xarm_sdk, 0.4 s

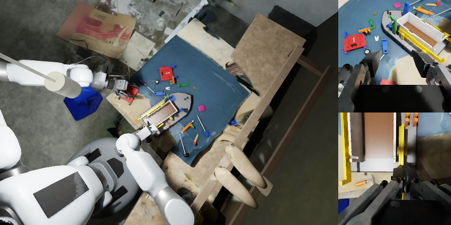R 404 36 48, 35 1 -94, 0 -100 -1, 5. L 463 259 140, 55 -53 -65, -70 -71 -2, 59. Camera 463 -40 1087, 8 11 -99, 81 -59 0
right.set_servo_cartesian([404.3, 35.9, 48.3, -179.4, -20.5, -0.2])
right.set_gripper_position(42)
left.set_servo_cartesian([463.1, 259.1, 140.0, -178.4, -49.8, -46.1])
left.set_gripper_position(507)

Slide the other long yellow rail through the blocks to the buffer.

right.set_servo_cartesian([417.5, 35.7, 48.5, -179.3, -20.6, -0.4])
right.set_gripper_position(0)
left.set_servo_cartesian([463.2, 259.2, 140.0, -178.3, -49.8, -46.1])
left.set_gripper_position(516)
